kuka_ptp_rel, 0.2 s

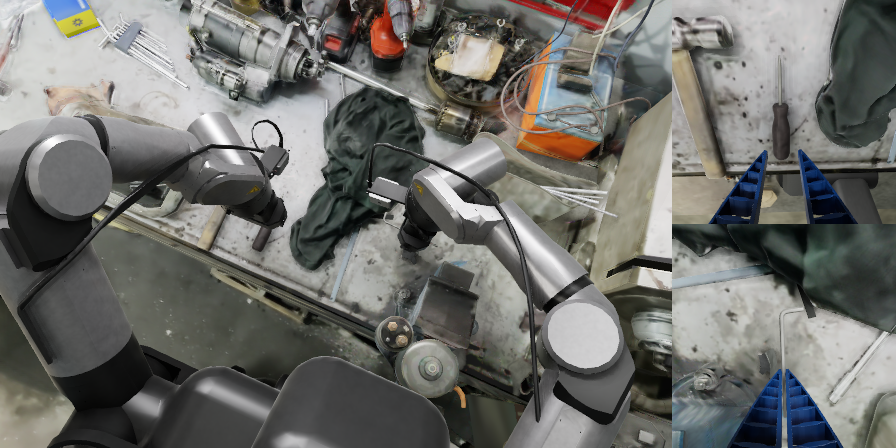R joints -101 -34 90 -68 73 -74 57, 427 -29 68, -6 7 -100, 100 -3 -6, 3. L joints 44 156 29 -115 -51 -35 -126, 327 248 74, 1 -3 -100, 3 -100 3, 30. Camera 141 10 996, 25 11 -96, 40 -92 0

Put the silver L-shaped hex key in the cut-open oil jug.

R: PTP_REL {A1 4.74, A2 -0.30, A3 -6.71, A4 1.74, A5 -5.91, A6 0.14, A7 7.64}
R: GRIP(0.0)
